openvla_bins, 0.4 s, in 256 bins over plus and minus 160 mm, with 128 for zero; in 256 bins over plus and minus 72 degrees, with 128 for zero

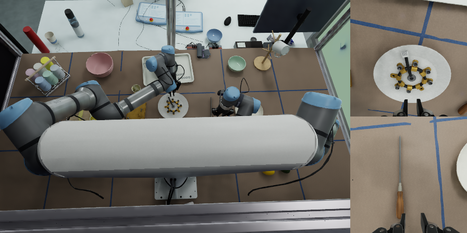R 290 -5 1403, -1 37 93, 100 5 -1, 30. L -21 -150 1455, 7 77 63, 97 -19 12, 18. Camera 1438, 1 -37 -93

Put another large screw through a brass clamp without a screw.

128 128 128 128 128 128 86 129 128 129 128 128 128 52
